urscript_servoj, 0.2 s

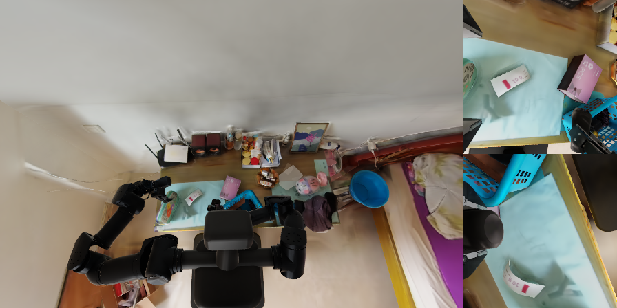R joints -38 -20 98 -122 78 31 93, 233 69 173, 34 12 -93, 30 93 22, 45. L joints 28 70 12 -126 13 32 -65, 324 312 240, 8 -49 -87, -99 -17 0, 90. Camera 56 -3 1396, 39 -2 -92, -3 -100 1
servoj([-0.6619, -0.3419, 1.7071, -2.1226, 1.3674, 0.5332, 1.6171]) # right
rq_move(146) # right
servoj([0.4881, 1.2192, 0.2166, -2.2032, 0.2329, 0.5505, -1.1300]) # left
rq_move(40) # left

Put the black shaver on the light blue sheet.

servoj([-0.7039, -0.2807, 1.7415, -2.0431, 1.3213, 0.4244, 1.5582]) # right
rq_move(171) # right
